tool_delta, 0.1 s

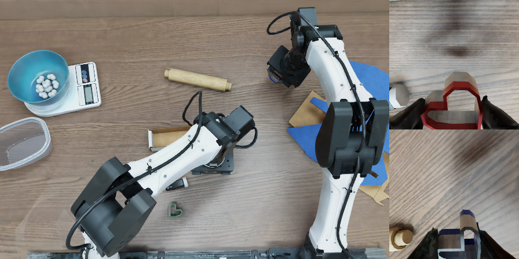R 220 819 471, -20 96 20, 76 28 -59, 28. L 30 833 211, -1 100 -2, 100 1 0, 40. Camera 900, -1 93 36, 100 1 0

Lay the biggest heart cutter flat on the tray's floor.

R476506488515493504495 L540488498499500497494
